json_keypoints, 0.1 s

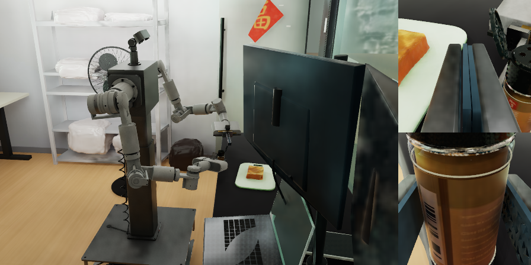R 454 -6 45, 37 89 -26, 93 -38 1, 37. L 497 54 131, 18 -95 -26, -98 -19 1, 0. Camera 528 -1773 856, -10 93 -34, 99 11 0
{"right": {"points": [410.4, -113.2, 76.7, 428.0, 4.7, 45.2, 480.9, -16.8, 45.8]}, "left": {"points": [475.9, 167.7, 162.6, 487.4, 52.0, 131.4, 507.0, 55.7, 131.3]}}

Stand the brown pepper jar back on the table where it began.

{"right": {"points": [410.3, -113.2, 76.7, 445.1, -2.2, 45.4, 463.6, -9.8, 45.6]}, "left": {"points": [475.8, 167.7, 162.4, 487.2, 52.0, 131.2, 506.9, 55.7, 131.1]}}
